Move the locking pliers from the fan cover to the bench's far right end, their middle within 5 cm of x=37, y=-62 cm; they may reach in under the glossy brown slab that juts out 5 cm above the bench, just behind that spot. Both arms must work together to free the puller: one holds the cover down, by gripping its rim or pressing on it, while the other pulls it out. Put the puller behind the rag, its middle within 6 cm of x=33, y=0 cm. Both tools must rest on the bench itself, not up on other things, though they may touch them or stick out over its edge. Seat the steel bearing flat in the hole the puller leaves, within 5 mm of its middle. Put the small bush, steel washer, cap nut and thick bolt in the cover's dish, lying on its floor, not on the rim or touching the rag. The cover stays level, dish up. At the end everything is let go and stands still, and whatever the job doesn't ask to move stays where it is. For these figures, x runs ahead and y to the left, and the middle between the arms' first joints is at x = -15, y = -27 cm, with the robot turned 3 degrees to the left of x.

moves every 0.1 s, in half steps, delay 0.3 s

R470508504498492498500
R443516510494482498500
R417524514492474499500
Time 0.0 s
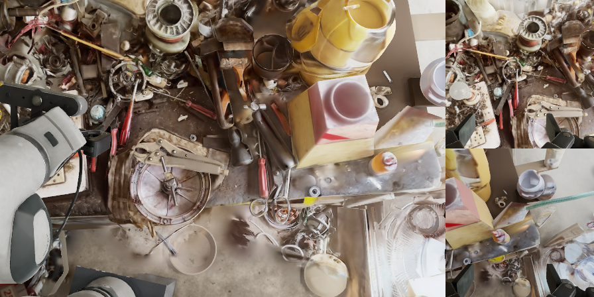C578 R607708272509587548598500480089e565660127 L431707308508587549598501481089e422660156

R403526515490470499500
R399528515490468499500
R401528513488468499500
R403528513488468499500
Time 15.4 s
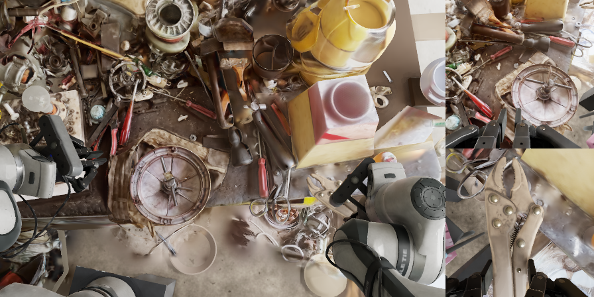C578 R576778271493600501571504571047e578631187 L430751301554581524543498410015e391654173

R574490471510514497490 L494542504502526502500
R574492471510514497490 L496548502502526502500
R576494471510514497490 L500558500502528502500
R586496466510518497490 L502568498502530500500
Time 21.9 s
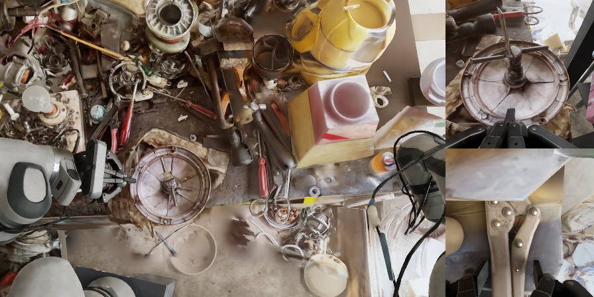C578 R622803300497598517599500517060e586647236 L441788293567574497496500400000e367656217

R502506502
R502474496
R501444492
R497414488
R489416487
R472410474502508504500
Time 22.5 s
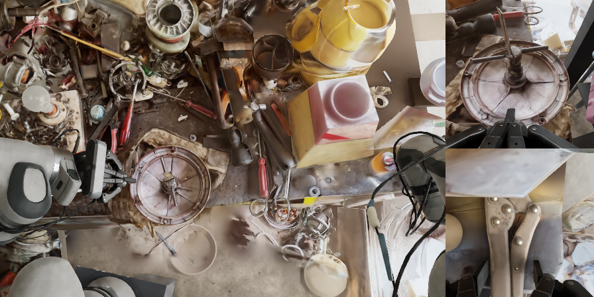C578 R623803299497599516598500518060e585646235 L441788293567574497496500400000e367656217

R459410463500510504500
R451406453498512504500
R453422461500512504500
R445424456502514504500
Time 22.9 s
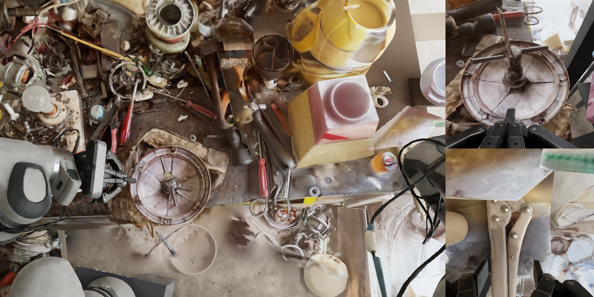C578 R624793298499599515598498519060e583641227 L441788293567574497496500400000e367656217

R443424452500514504500
R436420446498516504500
R445430458502514506500
R441428460502516506500
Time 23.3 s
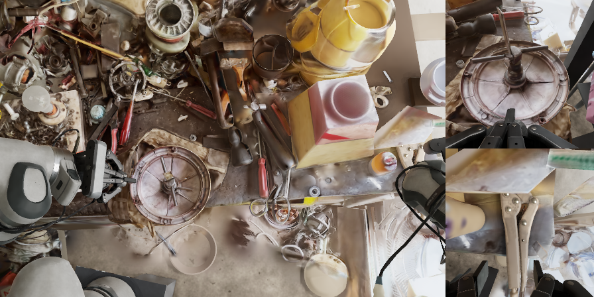C578 R619783291501599512599498515060e584635211 L440788293567574497496500400000e367656217

R439428458500516504500
R433424456498518502500
R446436466500514500500
R440440470502518500500
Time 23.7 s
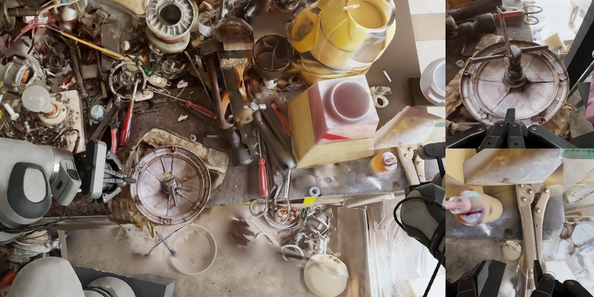C578 R612775286500600509599499510060e585632198 L440789293567574497496499400000e367656217

R432446472502524500500 Le493506492
R420446471500528500500 Le493508492
R436456478502522498500
R435460484502524498500 L510508501
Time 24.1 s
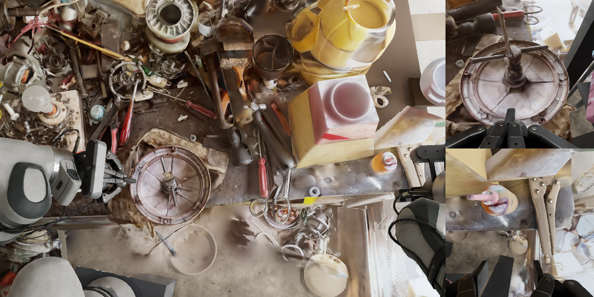C578 R603768282499600507600501503060e584631185 L440789293567574497496500400000e367656217

R429466487502528498500 L520516503
R415468490500532500500 L530524504
R427474493500526500500 L530522506
R420476495500526502500 L535524510
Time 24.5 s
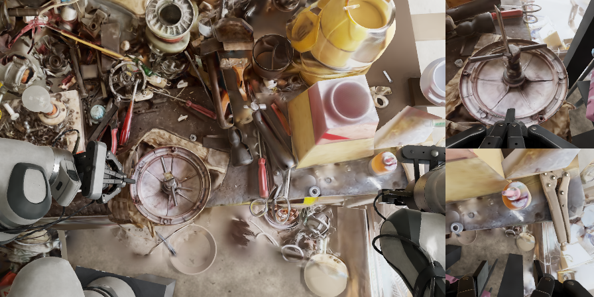C578 R592762279500600506600500493060e583632176 L440789293567575497495500400000e367656217

R414478498500528504500 L535526512
R402478501500530504500 L537528512
R418478502500524502500 L533524510
R416476502500526502500 L529520510
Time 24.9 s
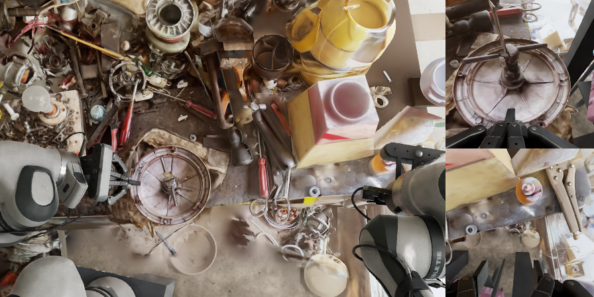C578 R581760279502600505598499480060e581632173 L444792292566575497495500400000e366658221

R412474504500528502500 L527520510
R400472507498532504500 L525520510
R418474507498526502500 L523516509
R414474508498526502500 L521514509
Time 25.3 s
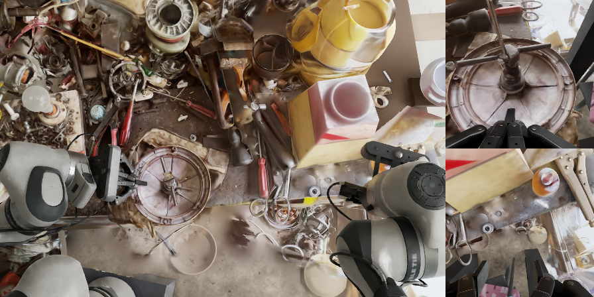C578 R570759278502600504596500471060e579632173 L447795293566575497495500400000e365659226

R410476510498528502500 L519512509
R398478509496530504500 L519514509
R414484508496524502500 L517512509
R412486510496526502500 L517512509e485524519
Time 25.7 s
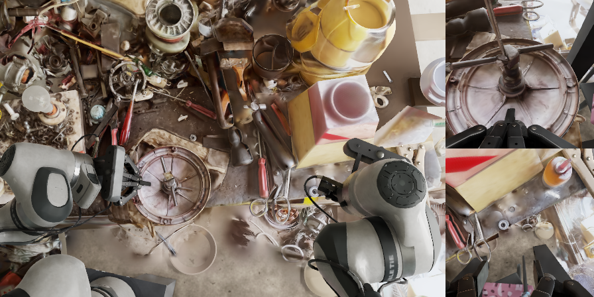C578 R559756278502600504592500460060e578632173 L449797293567575497495500400000e365660229

R407488512494528502500 L517512509e485524519
R395486513494532504500 L517512509
R411488512494526504500 L517510511
R407490512494526504500 L515510511
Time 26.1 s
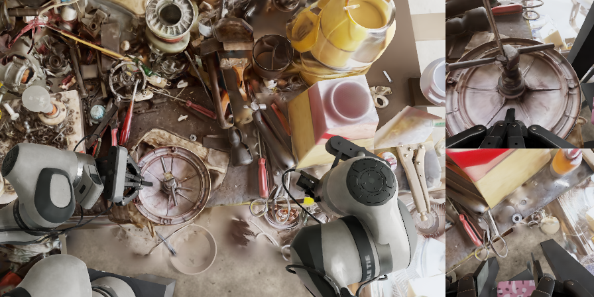C578 R547754279502600504587500450060e576632174 L450798292566575497495500400000e364661231

R403492515494528504500 L511512511
R391492515494530504500 L509512509
R407494512494526502500 L509512511
R405496514492524503500 L509512511
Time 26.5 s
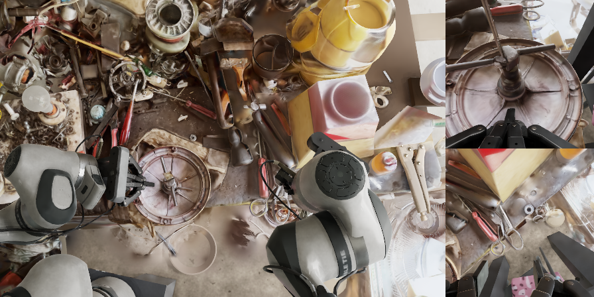C578 R535752280502600503579500439060e573631179 L451798292567574497495500400000e364662231

R401498519492522503500 L509512511
R391500521490524501500 L507512512
R407500518492520501500 L507512514
R405504520492518501492 L507512514
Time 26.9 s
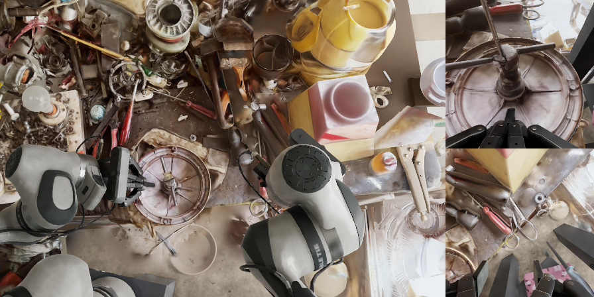C578 R524752281502600502573500432060e571631184 L451799292567574497495500400000e363663232

R404504527492520499492 L507512514
R396506529492522499494 L507512514
R411504524494518498500 L507512516
R410506526494518498500 L507512516
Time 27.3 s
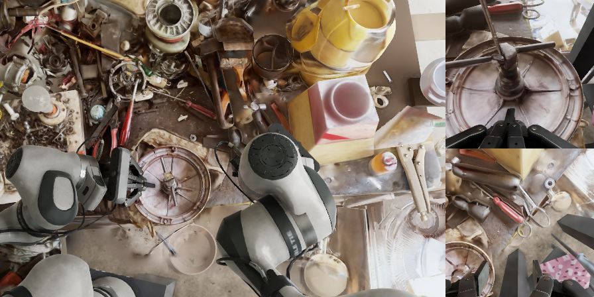C578 R512752283501600499567499426055e568631192 L451799292567574497495500400000e363663232

R406508528494518496500 L507510516e485524513
R396508531494520496500 L505510516e485524511
R410506526494516498500 L505508516
R406508526492518499488 L505508516
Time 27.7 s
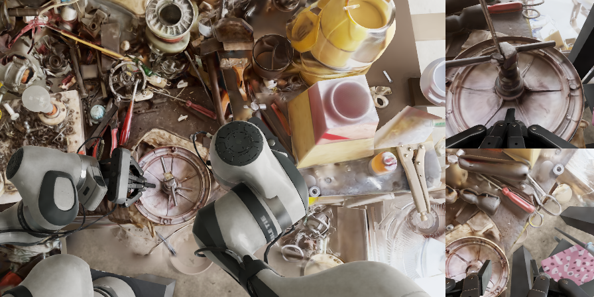C578 R501753287502600497561497421052e564633202 L451800292567575497495500400000e363663233

R402508529492520499488 L505508512
R396508529492520499490 L503508510
R405506524494518500500 L500506506
R413506522494516500500 L496506504
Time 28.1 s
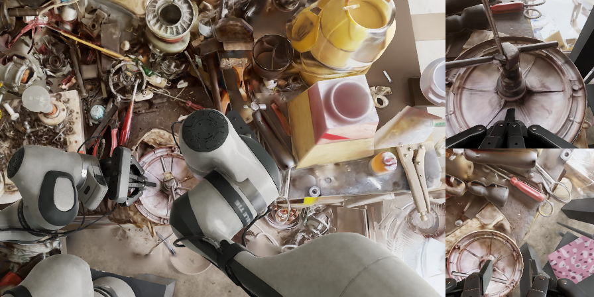C578 R490754290503600495555494416046e561636212 L452800293567574497496500400000e362665233

R423504521494514498500 L496506502
R429500519496514498500 L494506500
R435498516496512500500 L494506500
R443498514496512500500 L494506500
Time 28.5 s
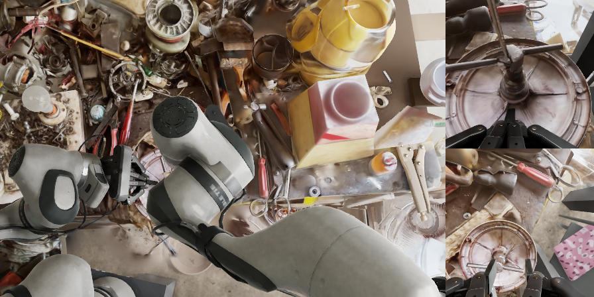C578 R479756293503600493549492413040e556640221 L452800294568573497496500400000e361666234

R453496511496510500500 L494506500
R459496511498508500500 L494506500
R460496509498508500500 L494506500
R460496509498508498500 L494506500
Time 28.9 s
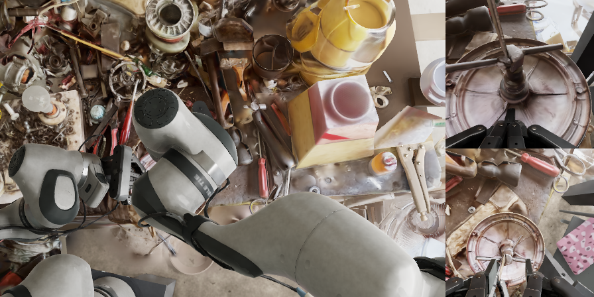C578 R473757295503600491545491411040e553644226 L452800294568574497496500400000e361666234

R462496507498508498500 L494506500
R466494506498508500500 L494506500
R472494506498506500500 L494506500e496506500
R478494503 L494506500e496506500
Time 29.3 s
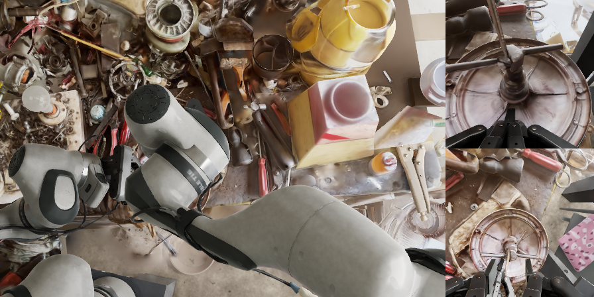C578 R470758296503599490543490410040e552646228 L452800294568574497496500400000e361666234

R480492503 L494506500
R482492501 L494506500
R482492501 L494506500
R484494501 L494506500
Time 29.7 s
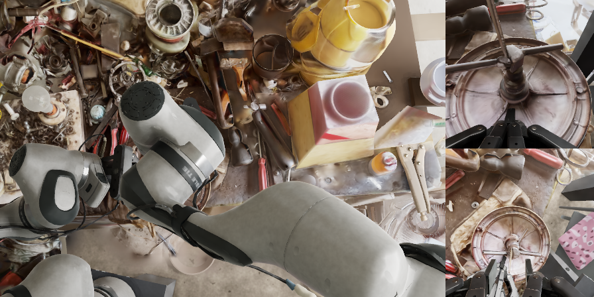C578 R468758297503599490542489410040e551647230 L452800294567574497496500400000e361667234

R488496501 L494506500
R494498500 L494506498
L494506498
L494506498
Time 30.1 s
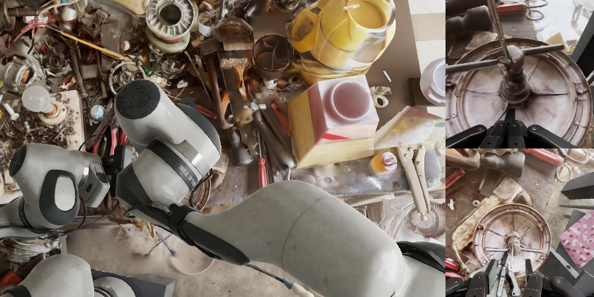C578 R466757297503599489541489409040e550647230 L453800294567574497496500400000e361667234

L494506498
L494506498
L494506498
R496528494 L494508498
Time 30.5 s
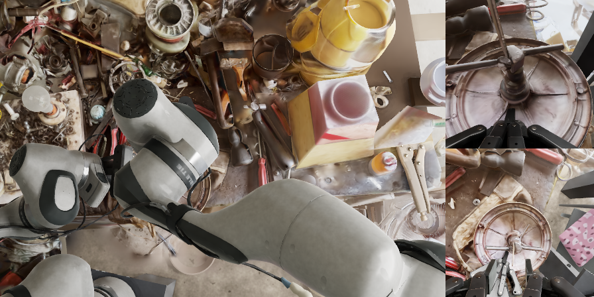C578 R465757297503599489540489409040e549648231 L453800294567574497496500400000e361667234

R487554493 L494510498
R487556491 L494512498
R483564493 L494512498
R486560497 L494512498
R490546501504500504500 L494512498
R494540500504500504500 L494512498
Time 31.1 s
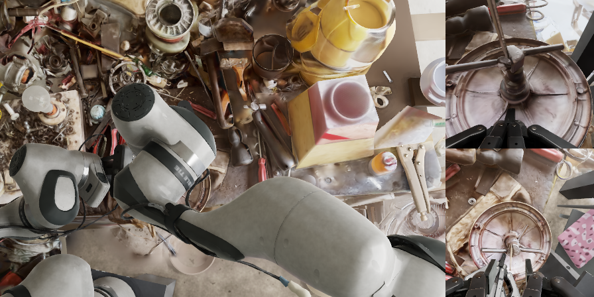C578 R465762296505599488540487409040e548650232 L453800294567574497496500400000e361667234

R496534498504500504500 L492510499
R498532498506500504500 L492510499
R498528498506500504500 L492510499
R500526496504500504500 L492510499
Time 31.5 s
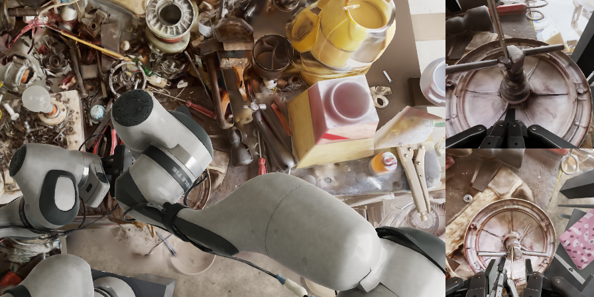C578 R464769295505599487540486410040e546652235 L453800294568574497496500400000e360667234

R500526496504500504500 L492510499
R500526496504502504500 L492510499
R500526496504502504500 L492510499
R500520498504500504500 L492512499
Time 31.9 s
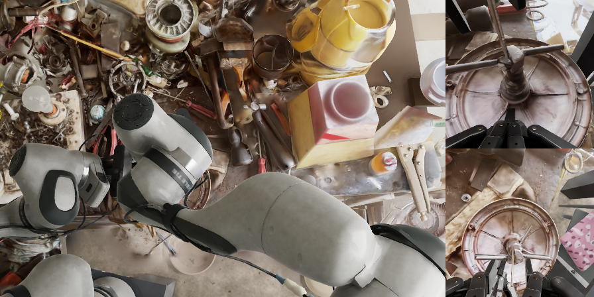C578 R464773295505599488541487410040e545653236 L453800294568574497496500400000e360667234

R498514498504500504500 L492512499e494510500
R498508498504500506500 L492510499e494510500
R498506498504500506500 L492510499
R498504498504500504460 L492510499
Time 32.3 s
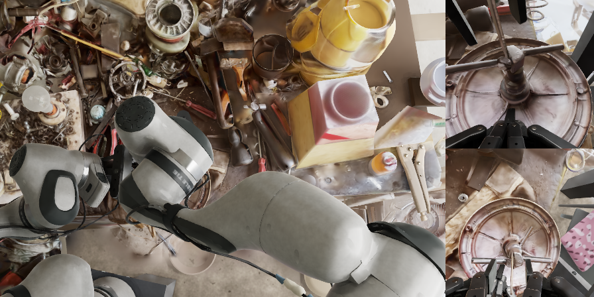C578 R464775295505599487540486409040e545654236 L453800294567574497496500400000e360667234

R500504498504500504460 L492510499
R502504498504500504463 L490510499
R504500498504500502472 L490510497
R506496496502500500482 L490510497
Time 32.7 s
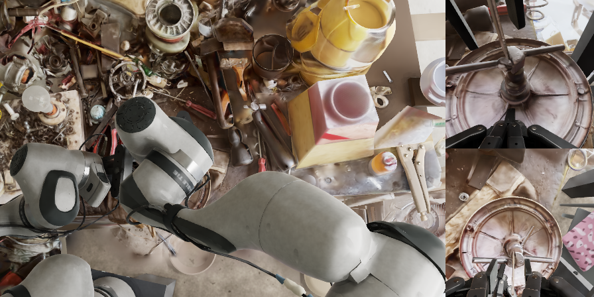C578 R463776295504599488540487409033e545654237 L453800294567574497496500400000e360668234

R506492498502500500492 L490510497
R504492500 L490510497
R502490500 L490510497
R502492502 L490510497
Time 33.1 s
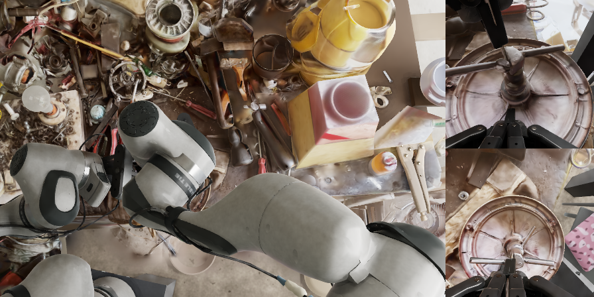C578 R463777295503599489540489409003e545654236 L453800294567574497496500400000e360668234

R502492502 L490512497
R502494502 L490512497
L490512497
L490512497
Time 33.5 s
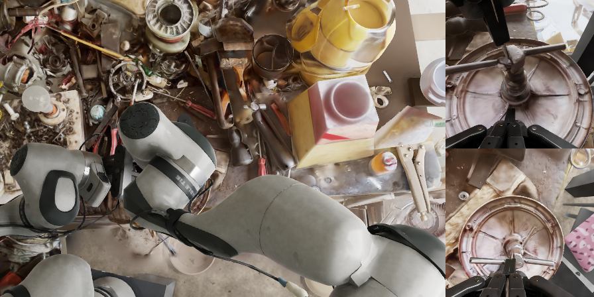C578 R463777295503599490541490409003e545653236 L453800294567574497496500400000e360668234

L490512497
L488512497
L488512497
L488512497
L488512497
L488512497
L488512495
L488512495
L488512495
L488512495
L488512495
L488512495
L488512495
L488512495
L488512495
R498490500 L488512495
R498480502 L488512495
R496464504 L488512495
R494452504 L488512495
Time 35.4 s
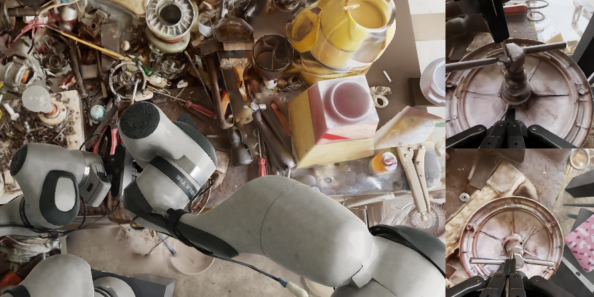C578 R464776295503599490540490409003e546653235 L453800294568573498496500400000e360668233

R492442507 L488512495
R490436507 L488512495
R488454505 L488512495
R486474503 L488512495
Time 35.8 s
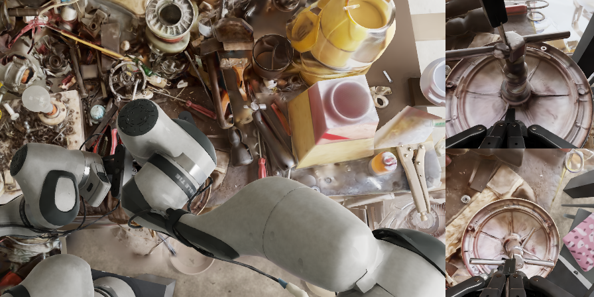C578 R465771295504599490539489409003e546651234 L453800294568573498496500400000e360669233

R486492501 L488512495
R486502499 L488512495
R484504499 L488512495
R484504499498496504498 L488512495
